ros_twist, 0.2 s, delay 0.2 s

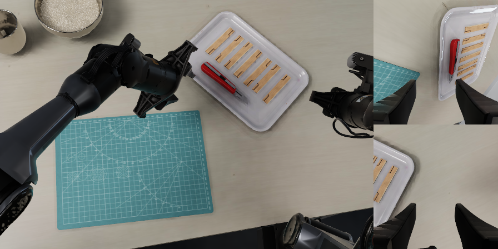R 245 -435 109, 42 -21 -88, -45 -89 0, 49. L 335 -123 94, 15 -56 -81, 53 -65 55, 50. Camera -2 -1 850, 31 -15 -94, -16 -98 10

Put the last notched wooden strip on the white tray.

right_twist: {linear: {x: 0.000, y: 0.000, z: 0.000}, angular: {x: 0.00, y: 0.00, z: 0.00}}
right_gripper: {position: 0.050}
left_twist: {linear: {x: -0.013, y: 0.016, z: 0.006}, angular: {x: 0.00, y: 0.00, z: 0.00}}
left_gripper: {position: 0.050}
